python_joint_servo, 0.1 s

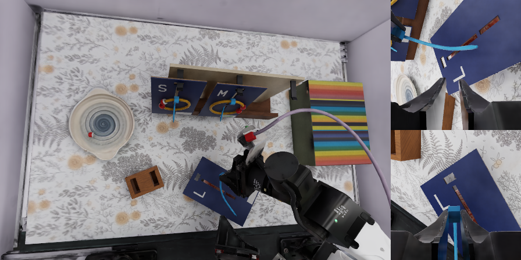R joints 45 99 82 -37 -11 28, 265 35 162, 28 54 -79, 43 -81 -40, 12. L joints -90 80 49 -27 -54 5, 141 31 144, 82 -30 -49, -57 -35 -74, 15. Camera 315 218 702, 12 -19 -97, -1 -98 19
right.servo_j([0.790, 1.727, 1.436, -0.653, -0.188, 0.482])
right.gripper.move(0.012)
left.servo_j([-1.571, 1.390, 0.853, -0.480, -0.946, 0.091])
left.gripper.move(0.015)

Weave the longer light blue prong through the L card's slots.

right.servo_j([0.836, 1.629, 1.289, -0.384, -0.121, 0.346])
right.gripper.move(0.000)
left.servo_j([-1.532, 1.333, 0.727, -0.307, -0.796, 0.399])
left.gripper.move(0.011)
